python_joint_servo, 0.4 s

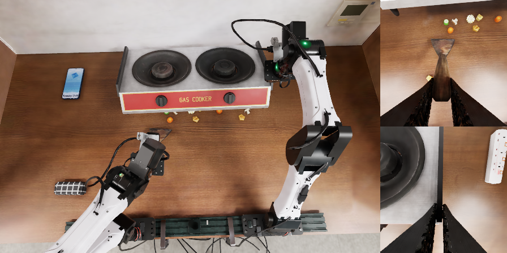R joints -4 123 122 -71 -1 -4, 488 -277 184, 31 -1 -95, 0 -100 1, 8. L joints -33 59 37 -40 -14 -23, 229 148 123, 52 -5 -86, -11 -99 0, 30. Camera 31 23 899, 36 -1 -93, -3 -100 -1
right.servo_j([-0.066, 2.148, 2.129, -1.243, -0.012, -0.065])
right.gripper.move(0.008)
left.servo_j([-0.583, 1.024, 0.653, -0.699, -0.237, -0.409])
left.gripper.move(0.030)

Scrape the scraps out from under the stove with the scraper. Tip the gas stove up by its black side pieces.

right.gripper.move(0.000)
left.servo_j([-0.520, 1.424, 0.644, -0.112, -0.239, -0.245])
left.gripper.move(0.000)
